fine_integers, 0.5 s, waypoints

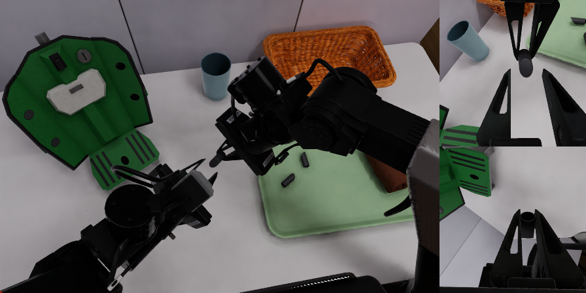R 298 5 162, 14 51 -85, -73 -52 -44, 12. L 267 42 173, 66 -68 -31, -74 -54 -40, 29. Camera 69 47 674, 43 -7 -90, -16 -99 0
29777,530,16245,-23441,10852,1181,1242,26742,4196,17257,19425,-13798,16987,2893

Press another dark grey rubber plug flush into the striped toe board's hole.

29775,525,16235,-23443,10857,1181,0,27978,2633,16336,19470,-13390,16974,2900
